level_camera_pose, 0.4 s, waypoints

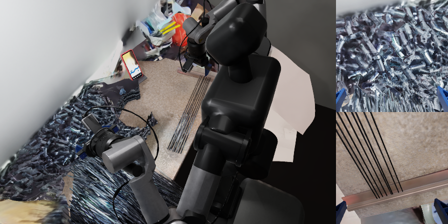R 168 907 1002, 13 98 16, -77 0 64, 101. L -290 781 484, -62 57 54, 66 1 75, 102. Camera 1031, 0 79 61, 100 0 0
R542727500513598516423500564101 L428695371438557554566501575102

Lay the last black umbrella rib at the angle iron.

done
